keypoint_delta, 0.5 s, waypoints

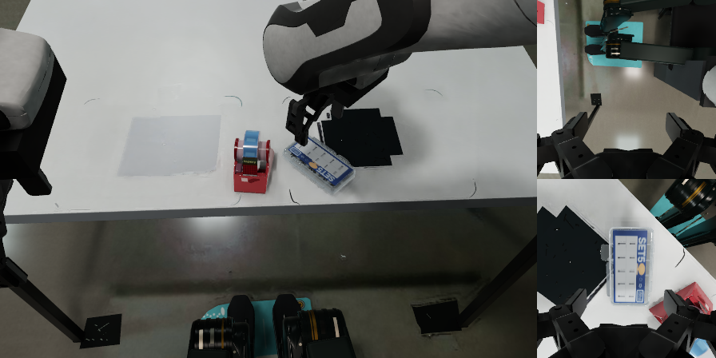R 84 571 534, 0 100 1, -71 0 -70, 85. L -220 348 201, 2 100 0, 6 -1 -100, 85. Camera 666, -1 80 59, 100 1 0

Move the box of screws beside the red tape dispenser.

R503491493501503498493497493 L500500500
